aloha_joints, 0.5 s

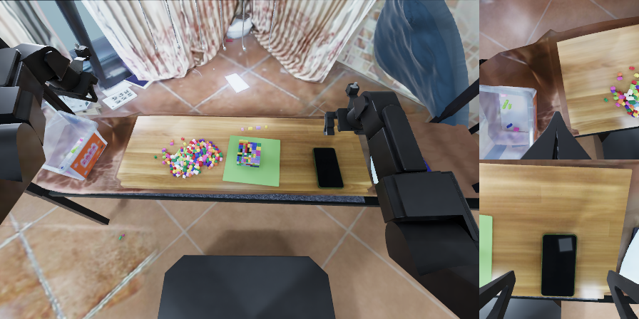R joints -26 15 6 -69 -16 1 79, 624 -289 150, 26 1 -97, 2 -100 0, 99. L joints 53 -29 -1 27 12 -37 -66, 695 472 212, 26 -5 -97, -20 -98 -1, 0. Torso joints 137. Base. Camera 217 25 682, 50 0 -87, 1 -100 0
[0.920, -0.513, -0.012, 0.463, 0.217, -0.644, -1.154, 0.00, -0.447, 0.256, 0.096, -1.212, -0.279, 0.026, 1.384, 0.99, 0.137, 0.000, 0.000, 0.000]

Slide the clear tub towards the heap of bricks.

[0.923, -0.504, 0.086, 0.423, 0.035, -0.681, -1.093, 0.00, -0.447, 0.244, 0.085, -1.184, -0.261, 0.042, 1.348, 0.99, 0.145, 0.000, 0.000, 0.000]
